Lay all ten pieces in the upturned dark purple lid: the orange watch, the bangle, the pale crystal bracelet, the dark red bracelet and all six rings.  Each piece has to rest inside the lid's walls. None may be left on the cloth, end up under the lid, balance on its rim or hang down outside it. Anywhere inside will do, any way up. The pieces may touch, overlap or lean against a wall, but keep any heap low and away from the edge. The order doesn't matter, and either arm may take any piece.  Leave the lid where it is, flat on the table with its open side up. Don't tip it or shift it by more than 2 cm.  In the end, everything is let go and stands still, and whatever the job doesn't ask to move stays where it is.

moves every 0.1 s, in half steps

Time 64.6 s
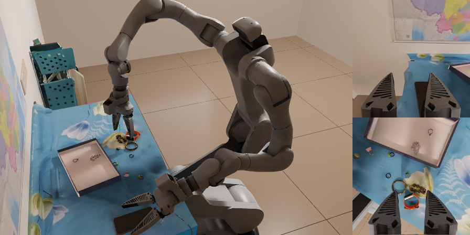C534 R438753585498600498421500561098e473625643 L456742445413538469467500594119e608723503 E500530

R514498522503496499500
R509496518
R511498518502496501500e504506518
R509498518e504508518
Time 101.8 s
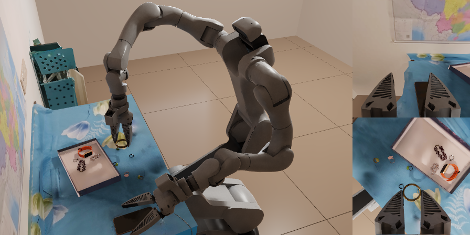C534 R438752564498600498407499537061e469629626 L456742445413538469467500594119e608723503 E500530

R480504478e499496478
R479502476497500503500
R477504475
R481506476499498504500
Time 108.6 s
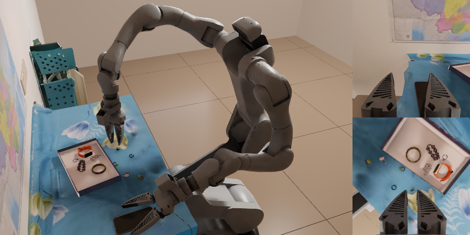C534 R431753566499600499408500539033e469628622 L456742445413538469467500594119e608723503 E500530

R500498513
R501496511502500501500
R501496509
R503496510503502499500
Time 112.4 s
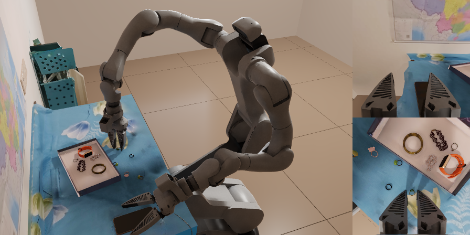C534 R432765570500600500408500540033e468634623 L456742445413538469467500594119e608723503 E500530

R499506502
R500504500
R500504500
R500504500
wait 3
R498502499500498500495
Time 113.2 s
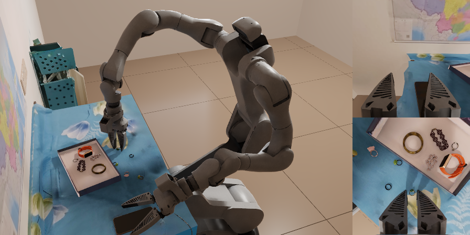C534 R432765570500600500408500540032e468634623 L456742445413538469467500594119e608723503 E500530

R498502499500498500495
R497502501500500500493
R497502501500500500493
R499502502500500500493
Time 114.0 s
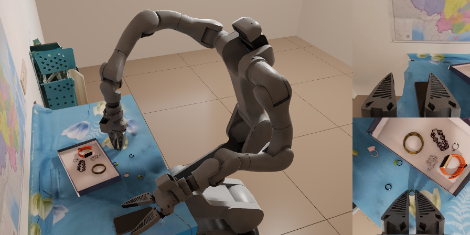C534 R432765570500600500408500540019e468634623 L456742445413538469467500594119e608723503 E500530

R499502502500500500495
R499482502500500500507
R500462500
R496434486
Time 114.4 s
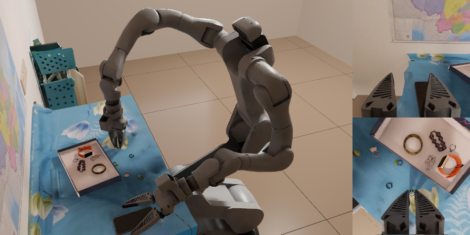C534 R432763571500600500408500539019e468633624 L456742445413538469467500594119e608723503 E500530

R496420469
R496446475
R497478490
R503494497
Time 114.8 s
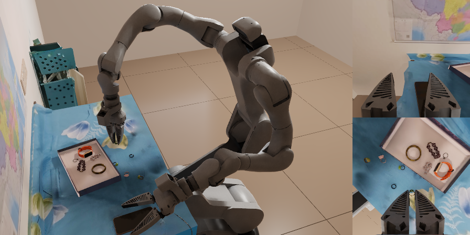C534 R431753567500600500408500539019e469628622 L456742445413538469467500594119e608723503 E500530

R503494497
R501494498
R501494498
R501496496
R501498496
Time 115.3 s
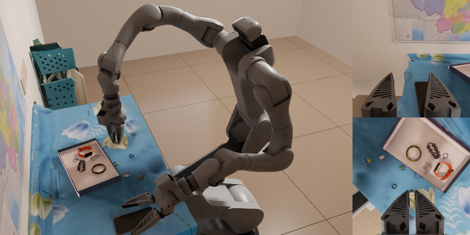C534 R432753567500600500408500539019e469628621 L456742445413538469467500594119e608723503 E500530

hold
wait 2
R498500489
R498500476
R501504471497500501500
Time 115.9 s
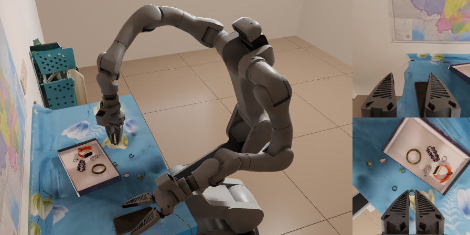C534 R431752564499600500408500540019e469628619 L456742445413538469467500594119e608723503 E500530

R501506471
R500506470
R501506471499500502500
R503506473
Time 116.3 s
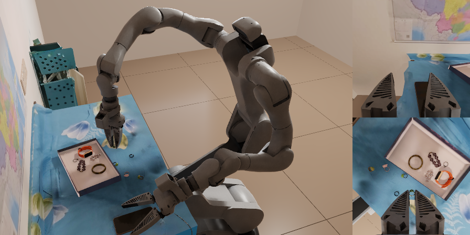C534 R430752558498600498408499540019e469629616 L456742445413538469467500594119e608723503 E500530

R499506472497500501500
R500506470
R500506470497500501500
R501506471
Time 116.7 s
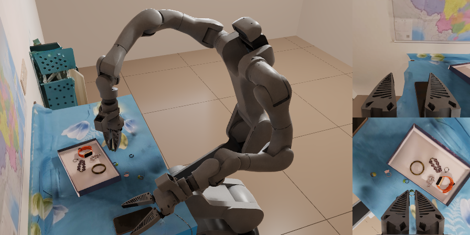C534 R430752553497600497408499540019e469630612 L456742445413538469467500594119e608723503 E500530

R499508472499500502500
R500508470
R501506477499500502500
R503506478e503500484
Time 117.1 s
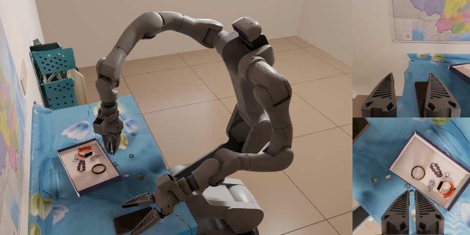C534 R429752547495600496409497540019e470632608 L456742445413538469467500594119e608723503 E500530

R500508475497500501500
R496504469
R495506471499500504500
R502508469
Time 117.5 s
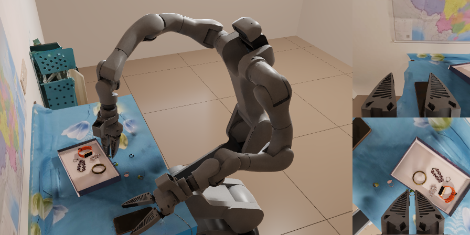C534 R428752542494600495409496541019e471633604 L456742445413538469467500594119e608723503 E500530

R501508471497500501500
R501506471
R499506477
R501510477499500502500
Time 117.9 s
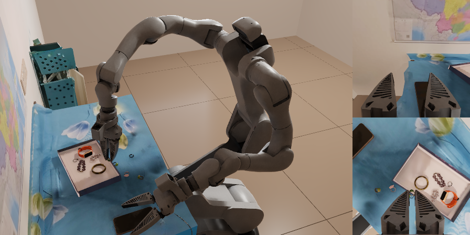C534 R428752535493599493409496541019e472635600 L456742445413538469467500594119e608723503 E500530

R499514477
R501514473497500501500
R501516473
R499516472497500503500
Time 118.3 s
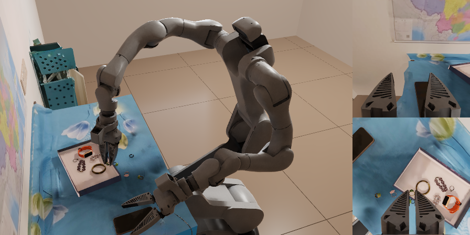C534 R427753531491599492409495541019e472638597 L456742445413538469467500594119e608723503 E500530

R500516470
R500514470
R501512484
R503520491e503512491
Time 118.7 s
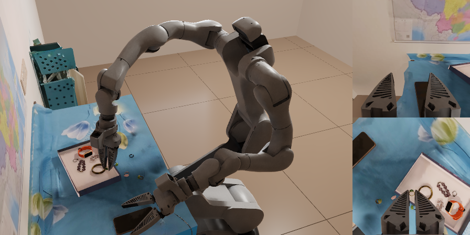C534 R427755525490599491409495542019e474641592 L456742445413538469467500594119e608723503 E500530

R501528492
R501532484
R499534485
R499536489e506534487
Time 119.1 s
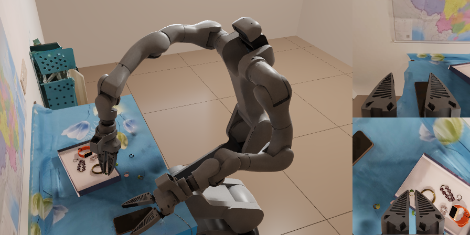C534 R427760522490599490409495542019e476646589 L456742445413538469467500594119e608723503 E500530

R501530496e501524496
R502522501
R501512504499500502514e495506509
R499508504499500502513e494502511
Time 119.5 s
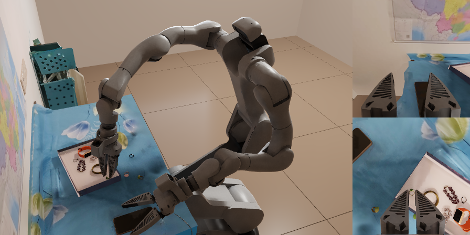C534 R427763521490599490409495542026e476649588 L456742445413538469467500594119e608723503 E500530

R497506508500500500509
R496504505
R497504503
hold
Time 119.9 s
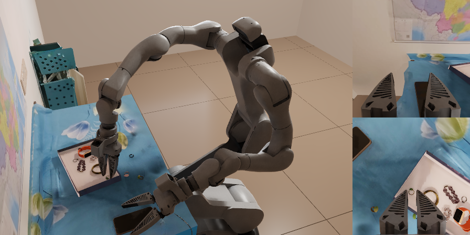C534 R427763522490599490409495542030e476649589 L456742445413538469467500594119e608723503 E500530

R503472510
R511442518
R510446520500500500506
R510468527503500499506
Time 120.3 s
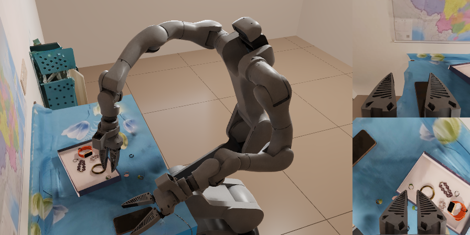C534 R429756525490599491409494541032e474641593 L456742445413538469467500594119e608723503 E500530

R515484524
R515484524501502496500
R514484522
R514484522503502497500
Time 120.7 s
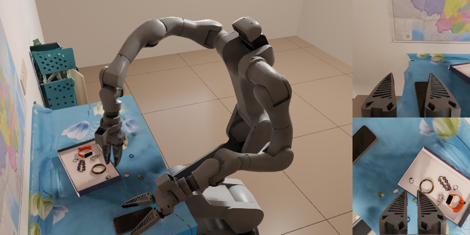C534 R432754531492599493409495542034e472636598 L456742445413538469467500594119e608723503 E500530

R514486520
R516492522
R517494525501500498500
R516496522501500496500
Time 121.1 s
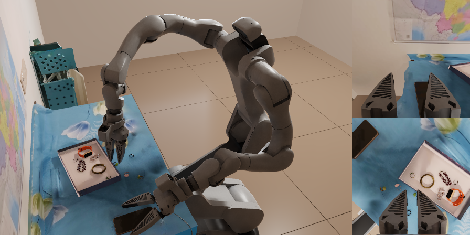C534 R435753535493600494409496542034e471633602 L456742445413538469467500594119e608723503 E500530

R515496524
R516498527
R514496526501502498500
R514496526501502496500
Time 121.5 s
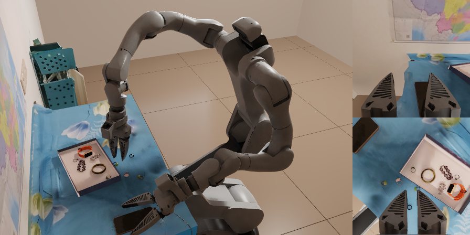C534 R438753540495600495409497542034e471631606 L456742445413538469467500594119e608723503 E500530

R509498518
R511498518
R514498522503500499500
R516496527e502484513
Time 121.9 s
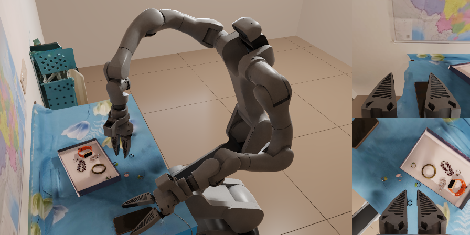C534 R441753545496600497409498542034e470629609 L456742445413538469467500594119e608723503 E500530

R516498527503502497500
R514496522
R512498521
R512498521501500498500
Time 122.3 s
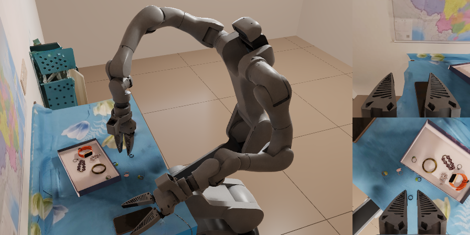C534 R444753549497600498409498542034e470627612 L456742445413538469467500594119e608723503 E500530

R511496517
R508496513
R506498513501500498500
R507498511
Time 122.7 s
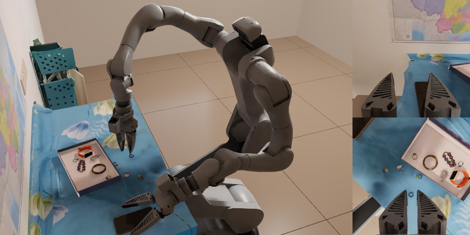C534 R445753551498600498409499542034e470626614 L456742445413538469467500594119e608723503 E500530

R508498513
R506498515503502499500
R505498510
R505498510
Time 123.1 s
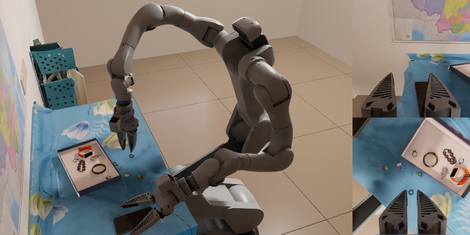C534 R446753554499600499409499542034e470625616 L456742445413538469467500594119e608723503 E500530

R507498511
R506498508
R506498508
R506498508
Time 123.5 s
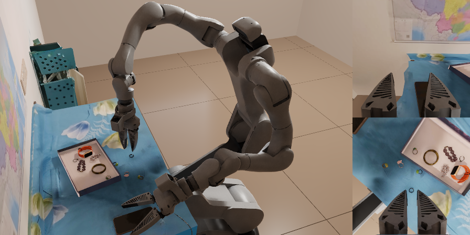C534 R448753556499600499409499542034e470625617 L456742445413538469467500594119e608723503 E500530

R506498508501500498500
R506498508
R505498510
R504498512
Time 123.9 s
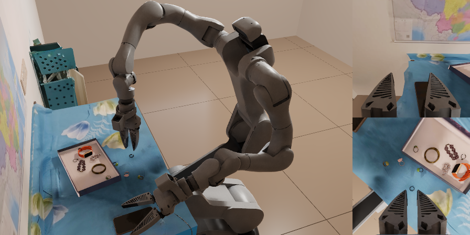C534 R449753557500600500409500542034e470624618 L456742445413538469467500594119e608723503 E500530

R501498509
R501498504
hold
hold
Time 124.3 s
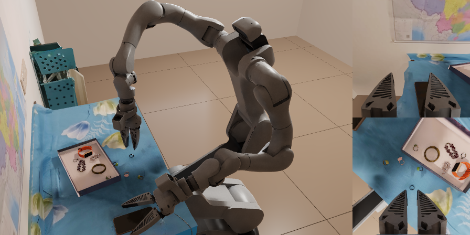C534 R449753558500600500409500542034e470624619 L456742445413538469467500594119e608723503 E500530

hold
R498508499
R499518497
R500524500
R499524502
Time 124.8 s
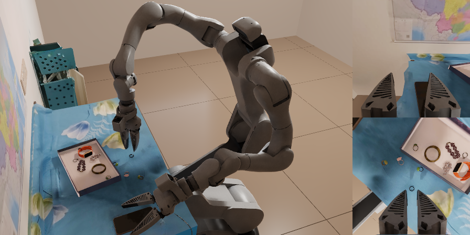C534 R449755558500600499409500542034e470625619 L456742445413538469467500594119e608723503 E500530

R500522500
R502520501503500499500
R502516501
R503516503
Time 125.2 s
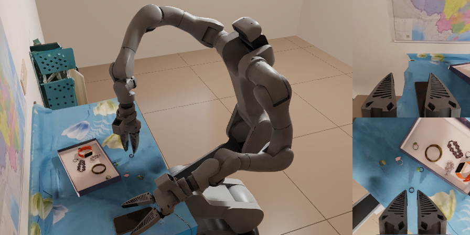C534 R449758557500600500410500543034e470627617 L456742445413538469467500594119e608723503 E500530

R503516503
R501514503
R502514501
R502514501
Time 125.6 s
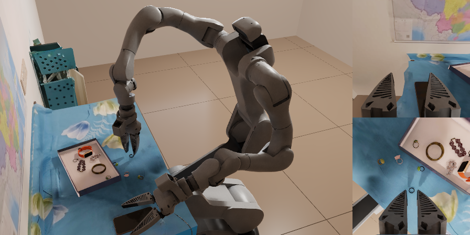C534 R449761558500600500410500543034e469629617 L456742445413538469467500594119e608723503 E500530

R502514501
R502514501
R502514501
R499510502
